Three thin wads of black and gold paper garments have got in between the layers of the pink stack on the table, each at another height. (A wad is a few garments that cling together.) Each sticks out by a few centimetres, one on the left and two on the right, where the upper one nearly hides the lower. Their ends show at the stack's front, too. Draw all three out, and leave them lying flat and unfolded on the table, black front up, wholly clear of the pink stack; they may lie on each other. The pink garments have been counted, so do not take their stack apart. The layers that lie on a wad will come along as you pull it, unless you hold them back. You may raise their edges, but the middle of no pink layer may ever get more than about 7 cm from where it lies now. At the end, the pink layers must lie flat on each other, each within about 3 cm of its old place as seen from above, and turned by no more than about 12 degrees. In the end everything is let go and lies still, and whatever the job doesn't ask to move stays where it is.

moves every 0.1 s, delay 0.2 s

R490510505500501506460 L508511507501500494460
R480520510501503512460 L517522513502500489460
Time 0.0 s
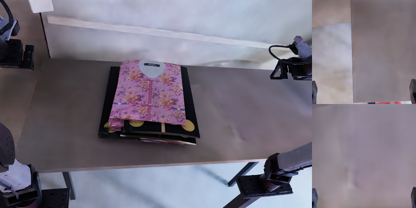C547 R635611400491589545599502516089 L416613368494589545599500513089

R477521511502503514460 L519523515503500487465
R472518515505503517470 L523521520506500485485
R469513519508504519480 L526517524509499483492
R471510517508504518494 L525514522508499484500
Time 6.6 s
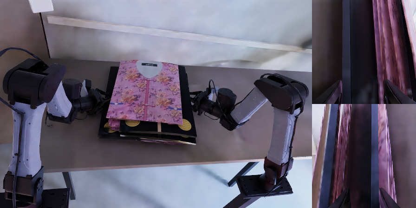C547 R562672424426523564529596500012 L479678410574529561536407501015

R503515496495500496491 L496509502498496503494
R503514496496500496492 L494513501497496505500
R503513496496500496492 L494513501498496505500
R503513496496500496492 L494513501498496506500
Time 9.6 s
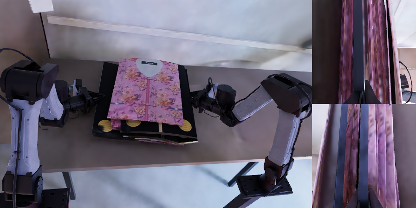C547 R562671424429529564539592501008 L472674408579515560517401503002

R509527493495501489492 L486499504501496501498
R509527493495501489492 L487499504501496501498
R509527493495501489492 L487500504501496501498
R509527493495501489492 L488500504501496501498
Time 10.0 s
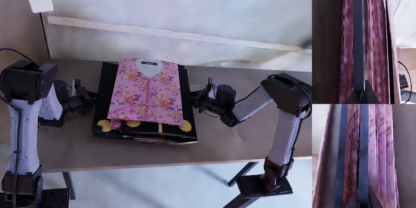C547 R562671424429529564539592501008 L471674408579515560517401503002

R509527493495501490492 L491500504501496501498
R509527493495501490492 L493500503501496501498
R509527493495501490492 L495499503501497501498
R509527493495501490492 L496499503501497501498
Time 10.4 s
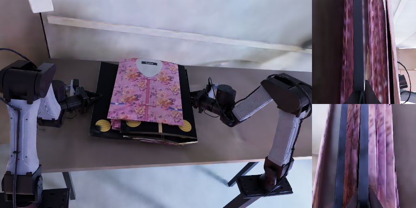C547 R562672424429530564540592501008 L469674408578515560517401503002

R509527493495501490492 L497498504
R509527493495501490492 L497498504
R509527493495501490492 L497498504
R509527493495501490492 L497498504
R509527493495501490492 L497498504
R509527493495501490492 L498498504
R509527493495501490492 L498498503
R509527493495501490492 L498498503
R509527493495501490492 L498498503
R509527493495501490492 L498498503
R509527493495501490492 L498498503
R509527493495501490492 L498498503
R509527493495501490492 L498498503
R509527493495501490492 L498498503
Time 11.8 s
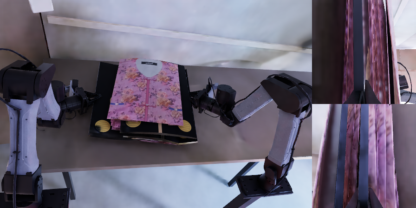C547 R562672424429530564540592502008 L469674408578515561517401503002

R509527493495501490492 L498498503
R509527493495501490492 L484499501
R509527493495501490492 L469499499501499502498
R509527493495501490492 L462500497
R508527493495500490492 L459500494500502503498
R508526493495500491492 L467501488500507502498
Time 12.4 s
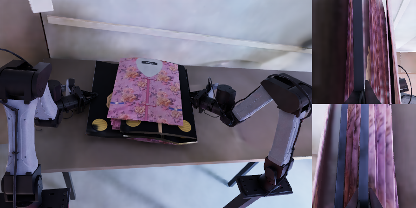C547 R562672424429530564540591502008 L460674410573516567519402503002

R508526493495501491492 L480501483500512502498
R508526493495501491492 L484500480500515501498
R508526493495500491492 L485499479500517500498
R508526493495501491492 L488498478501518499498
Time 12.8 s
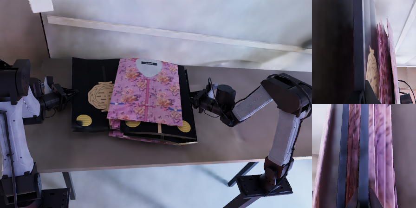C547 R562672424430530564541591502008 L442675411564521574524403507002

R508525493495501491492 L488499477500519498498
R508525493495501491492 L489500475500520497498
R508525493495500491492 L491499475500521496498
R508525493495501491492 L492498474500521495498
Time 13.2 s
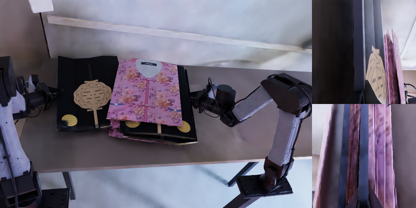C547 R562672424430530564541591502008 L425676409560528575533406509002

R508525493495501491492 L494498473500520494498
R508525493495501491492 L499497473501520491498
R508525493495501491492 L504497474501519488498
R508525493495501491492 L511498476501518485498
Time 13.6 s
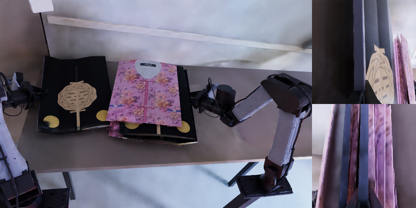C547 R562672424430530564541591502008 L412677407559536572544411509002

R508525493495501491492 L518500478501516482498
R508526493495501491492 L521497481502514481498
R508525493495501491492 L525494485502512479498
R508525493495501491492 L525492489502510479498
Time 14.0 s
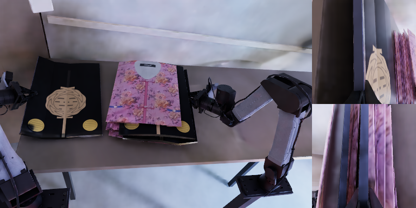C547 R562672424430530564541591502008 L405678404561541568550414508002

R508525493495501491492 L524491491502509478498
R508525493495501491492 L522491492502508478498
R508525493495501491492 L520492493502508477498
R508525493495501491492 L520492493502507477498
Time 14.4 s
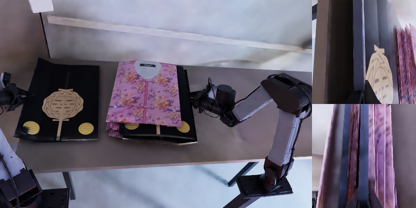C547 R562672424430530564541591502008 L403679402562542566551414507002

R508525493495501491492 L520491494502506477498
R508525493495501491492 L523490495502505477498
R508525493495501491492 L525489496503505477498
R508525493495501491492 L526489498503505477498
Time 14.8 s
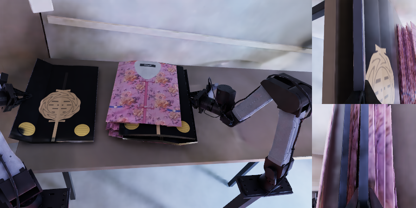C547 R562672424430530564541591502008 L400679401563543565551414506002

R508526493495501491492 L526489499503504477498
R508525493495501491492 L526489499502504477498
R508525493495501491492 L526489499502504477498
R508525493495500491492 L524488499503504479498
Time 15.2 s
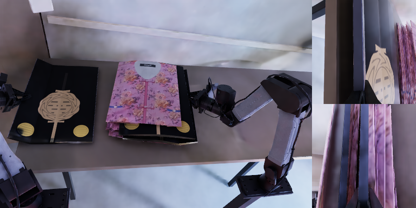C547 R562672424430530564541591502008 L401680401565541564550413506002

R508525493495501491492 L520485499503502481498
R508525493495501491492 L517484500503502485498
R508525493495501491492 L513484501504501488498
R508525493495500491492 L508485501504500490498
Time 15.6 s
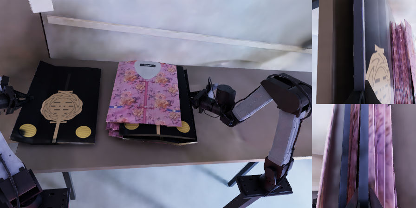C547 R562672424430530564541591502008 L405680400570536562541409506002

R508525493495500491492 L504487501505500492498
R508526493495501491492 L502489502505500494498
R508525493495501491492 L500492502504500496498
R508525493495500491492 L499495502504500499498
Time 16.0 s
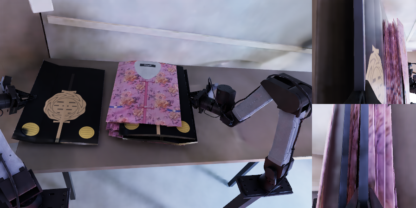C547 R562672424430530564541591502008 L407678400572530562535406505002

R508525493495501491492 L498497502
R508525493495500491492 L498498501
R508525493495500491492 L498499501
R508525493495500491492 L498499501
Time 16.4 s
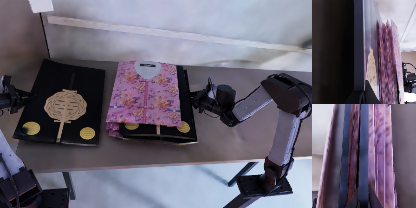C547 R562672424430530564541591502008 L407677400573527563533405503002

R508525493495500491492
R508525493494501491492
R508525493495500491492
R508525493495500491492
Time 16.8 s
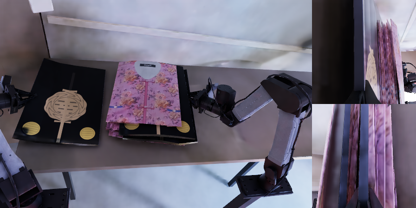C547 R562672424430530564541591502008 L407677400573527563533406502002

R508526493494500491492
R508525493494501491492
R508525493495500491492
R508525493495500491492 L498499501500500500540
R508526493494501491492 L498499501500500500540
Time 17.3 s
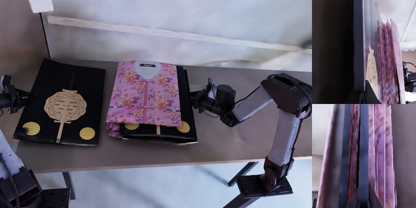C547 R562672424430530564541591502008 L407677400573527563533406502002

R507522494495500495492 L493499500500499500529
R507518494495500500492 L489501498500498500500
R506515495495500504492 L480501496500493499500
R504512494495500507492 L472501495501490499500
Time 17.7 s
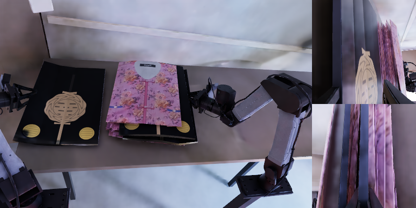C547 R562672424430530564541591502008 L406676401572527563536407499044

R503508495495500510492 L468492494502486499500
R502504496496500512492 L468482496504484499500
R501501497496499514492 L481468499505486501460
R500496497496499515492 L491455505506488503460
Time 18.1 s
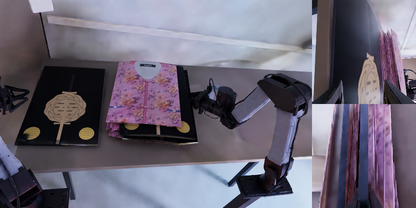C547 R563672424428524565533595501008 L397676398563525573533406504033

R500495497497499512492 L510456509504494505478
R499495497497499510492 L523465509502498505500
R499495498498499508493 L528478509499500504500
R499495498498499507493 L533491507496501504500
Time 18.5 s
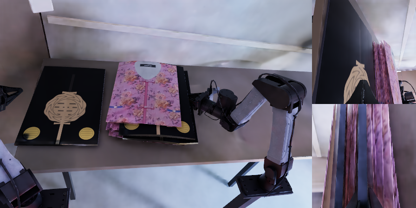C547 R563673424426521564526596499008 L399665399559523577535406500000

R499494498499499506493 L533497506494501505500
R498494498499499506493 L536498506494502507500
R498494498499498505493 L528498505496501507500
R498494499500498504493 L527498505496500507500
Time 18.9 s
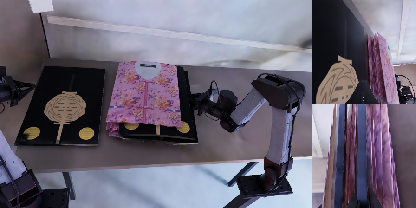C547 R563673424426520564525597498008 L412662401564526572536407501000

R498494499500498503493 L529500505496500507500
R498495499 L535499505495501508500
R497495499 L528498505497501507500
R498496500 L528498506497501507500
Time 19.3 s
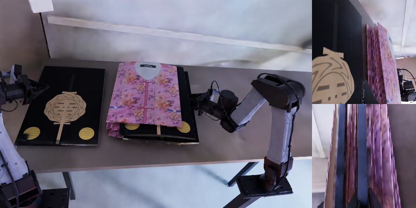C547 R564673424426519564523597497008 L424662402568531566539408502000

R499496501 L529499506496500507500
R499496501 L535499506496501508500
R499496501 L528498505497500507500
R499496501 L527498505497500507500
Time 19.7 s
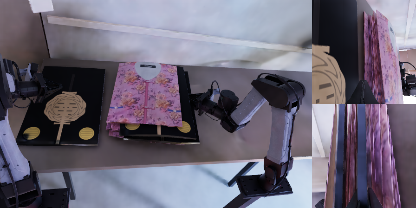C547 R564673424425519564522597497008 L436662404572535560543410502000

R499496501 L527499506497499507500
R499496501 L533498507497500508500
R499496501 L527495507498500507500
R499496501 L526493509499500507500
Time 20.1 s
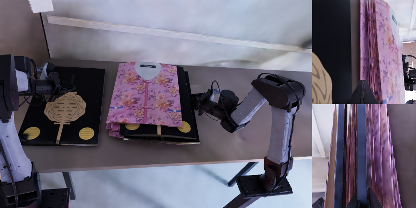C547 R564673424425519564522597496008 L448663404575540553546411503000

R499496501 L527491512499499507500
R499497501 L533492512498500508500
R499497501 L527494510498500507500
R499497501 L526496510497499506500
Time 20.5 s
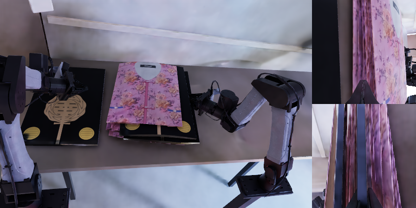C547 R564673424425519563522597496008 L462661406577545546550413500000

R499497501 L527499510496499507500
R499497501 L531502511495499507500
R499497501 L528504509496500506500
R499497501 L522507508495498506500
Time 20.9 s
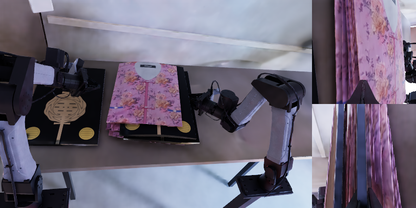C547 R564673424425519563522597496007 L472659408578547541553415498000

R499497501 L516508508495497506500
R499497501 L514506509496497506500
R499497501 L512505509497497506500
R499497501 L511506507497497505500
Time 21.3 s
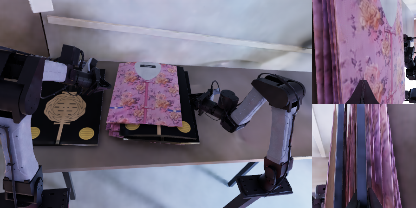C547 R564673424425519563522598497007 L481659409578551536555416499000

R499497501 L507506507497496505500
R499497501 L505506508498496505500
R500498501 L504506508498496504500
L505505508499496504500
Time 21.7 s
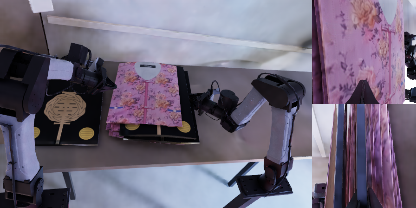C547 R564672424425519563522598497007 L485659409578553533556417499000

L505505508499497504500
R500498500 L503504508499496504500
L500504508499496504500
L497505507499495504500
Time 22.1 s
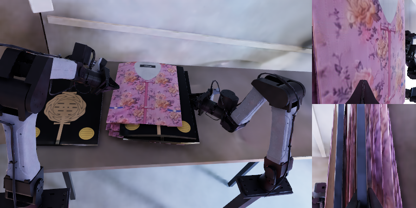C547 R564672424425519563522598497007 L488659409579553531556417499000

L497505507499495504500
L497505507500495504500
L497504507500495503500
L497503507500496503500
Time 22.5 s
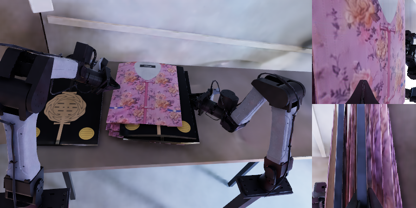C547 R564672424425519563522598497007 L487659409578554532557418500000

L498502506501497502500
L499501504
hold
hold
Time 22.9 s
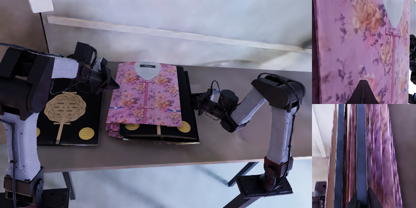C547 R564672424425519563522598497007 L487661411575557534560420503000

hold
hold
hold
hold
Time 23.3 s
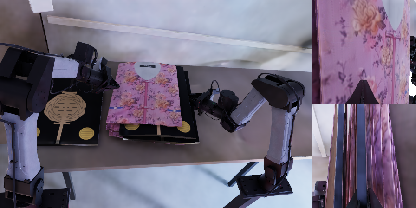C547 R563672424425519563522598497007 L487660411575557535560420502000

L500501498
L500501498
L502512498
L504523498
L503532496
